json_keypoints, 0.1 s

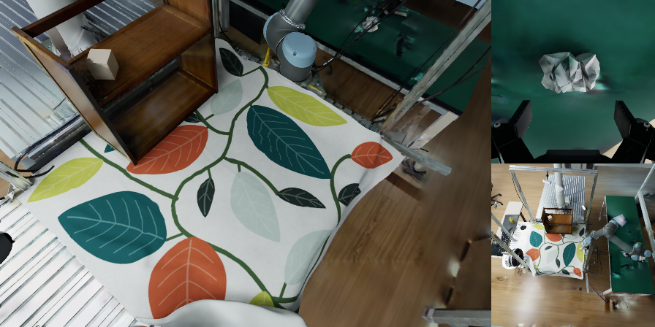R -581 105 65, 13 -40 -91, 96 29 0, 87. Camera 774 312 756, -41 -26 -87, -61 79 5
{"arm": {"points": [-596.1, 153.5, 173.4, -632.3, 89.6, 64.4, -529.9, 120.7, 64.7]}}

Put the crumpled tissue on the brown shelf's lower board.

{"arm": {"points": [-595.3, 145.6, 136.1, -631.4, 81.5, 27.0, -528.5, 112.9, 27.6]}}
